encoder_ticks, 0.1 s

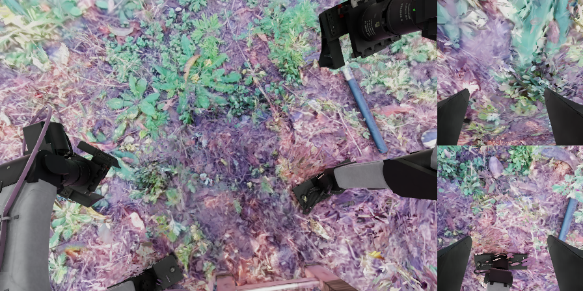R joints -12 89 117 -91 -5 -10, 278 -361 483, 45 0 -89, -2 -100 -1, 87. L joints -8 101 80 -66 -4 -44, 304 259 288, 6 7 -100, 59 -81 -2, 86. Camera 145 -12 940, 16 -7 -99, -46 -89 -1
1909,3066,3380,1008,1987,1937,87,1961,3202,2958,1299,1998,1552,86

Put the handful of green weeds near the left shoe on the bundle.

1909,3066,3380,1008,1987,1937,87,1871,3156,2932,1300,1968,1457,87
